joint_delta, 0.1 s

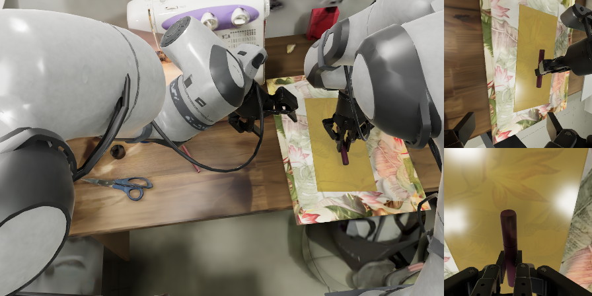R joints 25 29 -29 -127 18 128 -14, 435 -338 22, -38 3 -92, -8 -100 0, 16. L joints -33 15 -6 -125 -56 146 8, 428 -143 170, -7 -57 -82, -1 -82 57, 88. Camera 2 5 873, 48 -2 -88, -9 -99 -3

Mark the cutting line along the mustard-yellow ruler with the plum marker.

R501498499499500499503484 L501498500498499500503501
